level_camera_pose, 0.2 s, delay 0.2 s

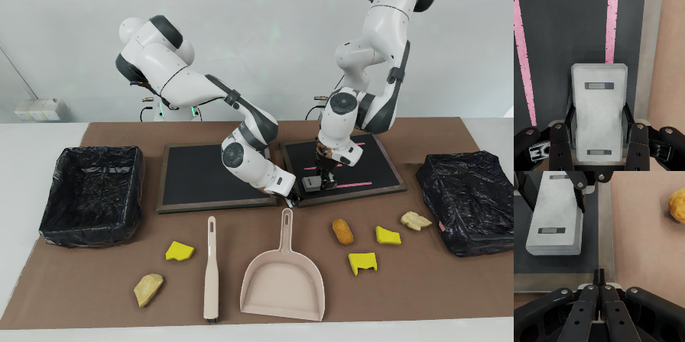R 144 857 527, 61 79 11, 17 0 -99, 0. L 223 842 587, 0 100 -2, 17 -2 -99, 48. Camera 889, 0 80 60, 100 0 0
R536714382561579511517500401000 L556711397500600498517498401048

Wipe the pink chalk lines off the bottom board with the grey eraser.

R536716382560579511517500402000 L554713396500600499517499402009
